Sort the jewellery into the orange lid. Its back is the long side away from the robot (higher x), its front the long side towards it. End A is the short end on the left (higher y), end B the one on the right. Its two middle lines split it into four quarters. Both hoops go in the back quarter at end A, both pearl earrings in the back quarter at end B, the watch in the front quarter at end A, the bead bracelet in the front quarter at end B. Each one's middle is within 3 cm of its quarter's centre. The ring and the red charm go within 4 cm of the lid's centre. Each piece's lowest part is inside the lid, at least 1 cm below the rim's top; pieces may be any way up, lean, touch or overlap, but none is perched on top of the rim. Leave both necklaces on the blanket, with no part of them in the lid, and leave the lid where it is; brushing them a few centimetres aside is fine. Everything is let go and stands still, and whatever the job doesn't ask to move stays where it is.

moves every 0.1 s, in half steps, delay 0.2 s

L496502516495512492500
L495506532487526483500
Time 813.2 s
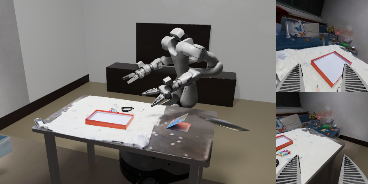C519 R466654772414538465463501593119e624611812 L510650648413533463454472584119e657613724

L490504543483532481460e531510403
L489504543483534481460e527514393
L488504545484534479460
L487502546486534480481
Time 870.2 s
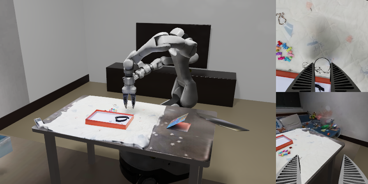C519 R466654772414538465463501593119e624611812 L479679683501600500600499491046e533540647

L466490430e516514474
L467496428e512520474
L470502430
L471504428
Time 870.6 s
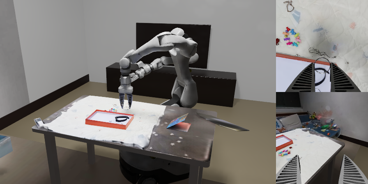C519 R466654772414538465463501593119e624611812 L473675670500600500600500491046e537539644

L471506428
L471506428
L472508426
L474508426
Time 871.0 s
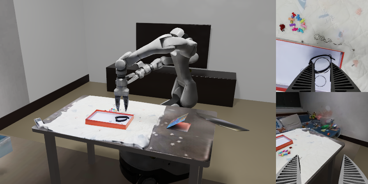C519 R466654772414538465463501593119e624611812 L466675657500600501600500491046e537543641

L477522430
L480534439
L484536451
L488528464
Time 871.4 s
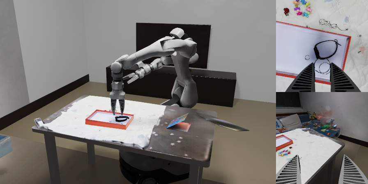C519 R466654772414538465463501593119e624611812 L460676643499600501600501492046e535547641

L493528478e480518514
L497530490e482512515
L499526497
L498522499
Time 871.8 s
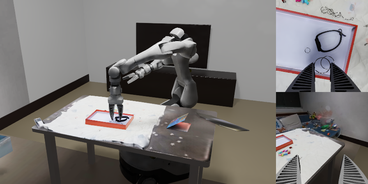C519 R466654772414538465463501593119e624611812 L458682637500600500600500492046e532552642

L501522498
L501520498
L501518498
L501512496
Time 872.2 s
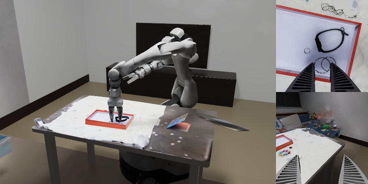C519 R466654772414538465463501593119e624611812 L458685637500600500600500492046e531554643

L499512496
L499516496e489504513
L501512498e489502513
L496502501500502500514
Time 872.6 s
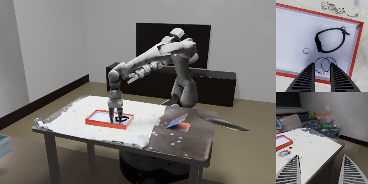C519 R466654772414538465463501593119e624611812 L458688636500600500600500492046e530555644

L496498501500502500510
L500502500500500500506
L501504503
L502504501
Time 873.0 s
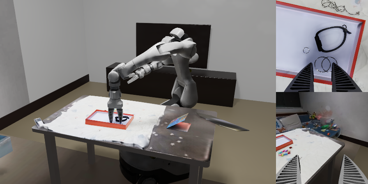C519 R466654772414538465463501593119e624611812 L458688636500600500600500491055e529555645

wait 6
L505468504500498500500
L509436505500494500500
L527426519500478500472
L550436531499464502472
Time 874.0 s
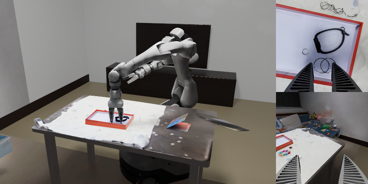C519 R466654772414538465463501593119e624611812 L459686637500600501600500492055e530553644

L559458537499462502488
L557474536497466501500
L547488528497474501500
L549492529500474500500
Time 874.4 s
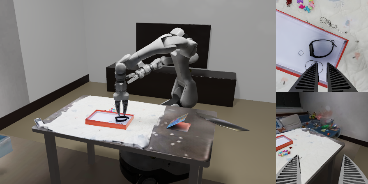C519 R466654772414538465463501593119e624611812 L469676644500600501599500514025e539542641

L553494534500470500500
L548494532499474502500
L548494532497474501500
L553494536500470500500
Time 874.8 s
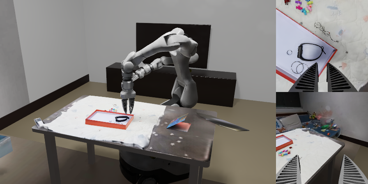C519 R466654772414538465463501593119e624611812 L480676651500600501594499533025e544538638

L548496531500474500500e524514475
L547504528498474499500e520524473
L553514530498474499500
L551518525499478497500
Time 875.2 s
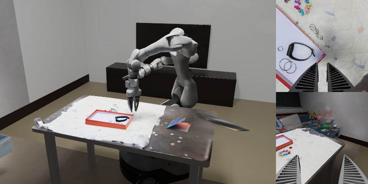C519 R466654772414538465463501593119e624611812 L488675659499600501587500550025e549539634

L537514516501484498500
L519518507500490500500e496494505
L509522503e489488513
L492514505
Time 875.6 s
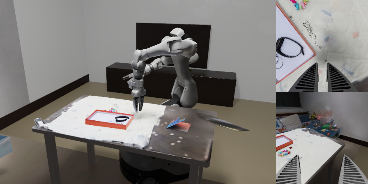C519 R466654772414538465463501593119e624611812 L498679663500600500579499562025e550543631

L492512505501498503500
L500514506
L499512504e487490512
L499512504e486486514
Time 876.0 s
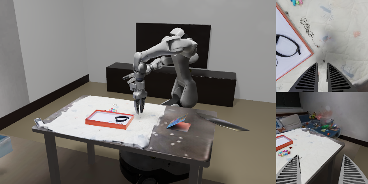C519 R466654772414538465463501593119e624611812 L498682664500600500578500563025e549542633

L488504504499498504500
L492506504
L495506502
L495502502
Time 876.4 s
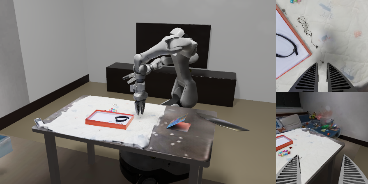C519 R466654772414538465463501593119e624611812 L499685665500600500577500564025e547541634

L493498502e495492507
L493498502e497492508
L489496500
L491496501
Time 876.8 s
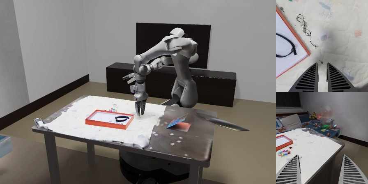C519 R466654772414538465463501593119e624611812 L500686665500600500577500564025e546541634

L493498502
L496498501
hold
hold
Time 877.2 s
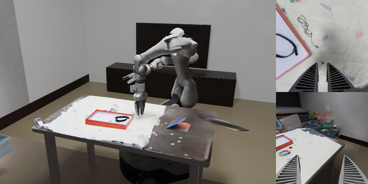C519 R466654772414538465463501593119e624611812 L499686665500600500577500564025e546541635

hold
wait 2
L506508502501490498500
L508514503501480498500
L502518501500486500500
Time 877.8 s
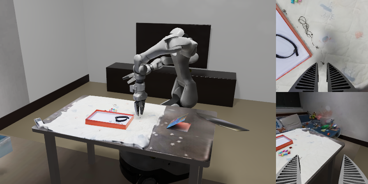C519 R466654772414538465463501593119e624611812 L499685665500600500576500565025e546541635

L503518497
L503516499
L501514498e491498507
L499512497e490496509
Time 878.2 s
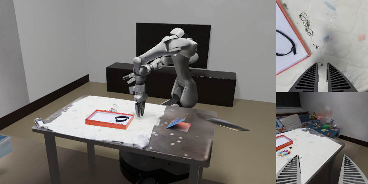C519 R466654772414538465463501593119e624611812 L500688665500600501571499570025e545543635

L494508500
L497510501
L503508499500500500475
L503504499498500499475
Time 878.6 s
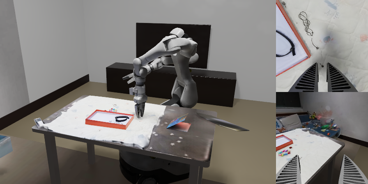C519 R466654772414538465463501593119e624611812 L499690665500600501571500570025e544543636

L501502498498500499491
L501502498500500500495
L501502498500500500495
L501500498500500500495
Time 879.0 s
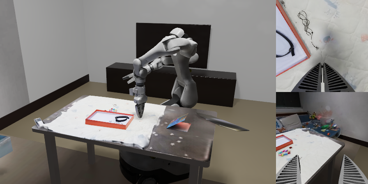C519 R466654772414538465463501593119e624611812 L499691665500600501571500570005e543543636

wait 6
L500470500
L500438500
L465420491498502506495
L436420483497506509495
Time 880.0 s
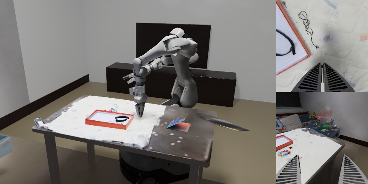C519 R466654772414538465463501593119e624611812 L499688665500600501571500570005e544542636

L420448475494506511495
L422476476495504507495
L425492479498504506495
L450498490
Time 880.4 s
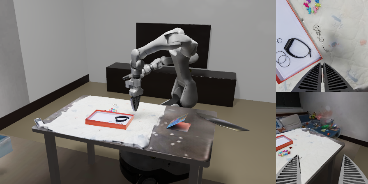C519 R466654772414538465463501593119e624611812 L488676662495600499573504568005e546535638

L450500492500502506495
L436500489498504506495
L423498484497504508495
L450500492
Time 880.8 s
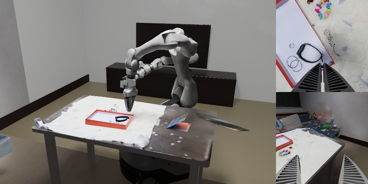C519 R466654772414538465463501593119e624611812 L477675658492600497574507567005e542536641

L450500492501504504495
L434500489500506506495
L423500484497504508495
L452502491
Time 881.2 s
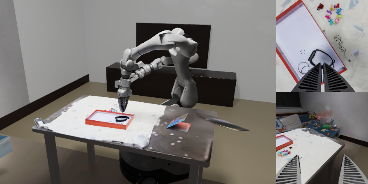C519 R466654772414538465463501593119e624611812 L466675655489599497576511564005e537537645

L452502491499504504495
L436500487501506504495
L425502483498506506495
L453504489
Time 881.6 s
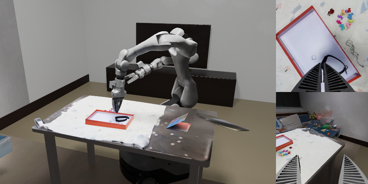C519 R466654772414538465463501593119e624611812 L454675652485599496577514563005e533540649

L452504491499502504495e481524510
L438504484498504506495e476532514
L430506483500504506495
L453506494
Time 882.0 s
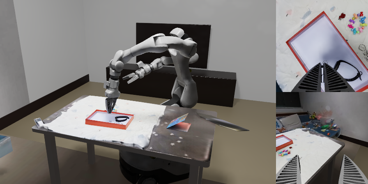C519 R466654772414538465463501593119e624611812 L443675649482598494578518560005e528544653

L453516494499504504495
L448526491498504506495
L447528493498504506495
L459524496
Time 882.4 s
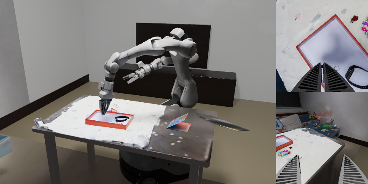C519 R466654772414538465463501593119e624611812 L432677646479598494578521559005e523550657

L474526501499504502495
L486530503
L490528503
L489520500
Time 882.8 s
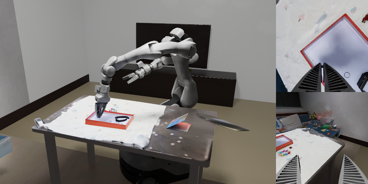C519 R466654772414538465463501593119e624611812 L426682644477597493579523557005e519557661

L493516502e499516496
L495514502e500512494
L501518496
L499512496
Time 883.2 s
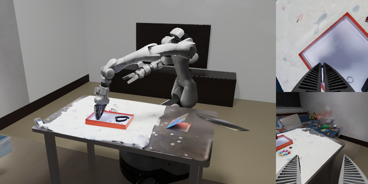C519 R466654772414538465463501593119e624611812 L424685645476597494579523556005e518560662

L497508501
L495510502
L495506502
L496502505501502503514
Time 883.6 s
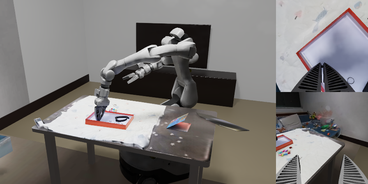C519 R466654772414538465463501593119e624611812 L425688644477597493579523557005e518562662

L496500505501502503510
L495498502501500503508
L492496504
L494496504
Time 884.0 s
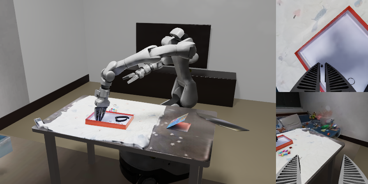C519 R466654772414538465463501593119e624611812 L425689644477597493579523557014e518563661

L497498503
L497498503
hold
hold
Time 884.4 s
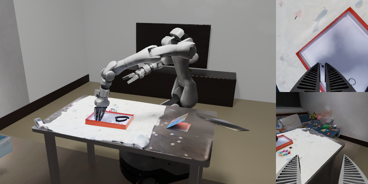C519 R466654772414538465463501593119e624611812 L424688644476597493579524557014e518562661

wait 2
L502468505501502498500
L503436510
L512438530500502494515
L525456548500502489515
L529466562500502487509
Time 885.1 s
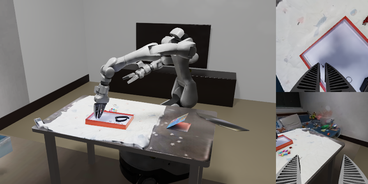C519 R466654772414538465463501593119e624611812 L424681647476597495580522556017e518558661

L518478538500502494500
L518492543500502494500e500492506
L527500555502502490500
L534506564500502487500
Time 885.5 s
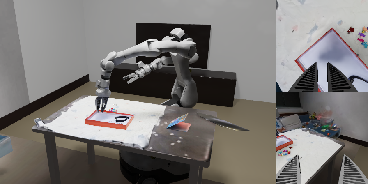C519 R466654772414538465463501593119e624611812 L428675657482598496582517555027e518553665

L524504545499502491500
L524504551501502492500
L527502559502502490500
L533502572502504488500
